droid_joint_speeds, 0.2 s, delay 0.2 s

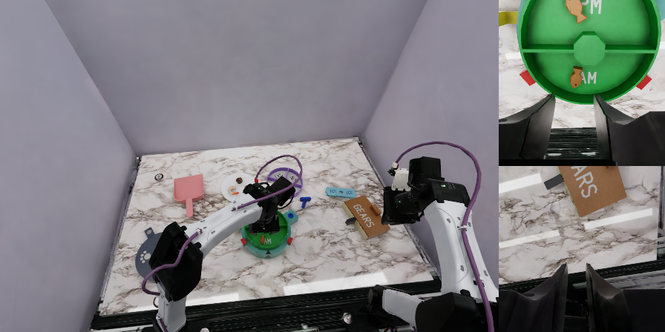R joints -20 67 70 -68 -4 -9, 220 -372 204, 41 -7 -91, -18 -98 0, 20. L joints -52 110 94 -62 -14 -48, 262 9 123, 33 -1 -94, -3 -100 0, 42. Camera -100 73 882, 65 -4 -76, -9 -100 -2

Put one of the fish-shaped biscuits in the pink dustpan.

[0.00, 0.00, 0.00, 0.00, 0.00, 0.00, 0.80, 0.00, 0.00, 0.00, 0.00, 0.00, 0.00, 0.59]
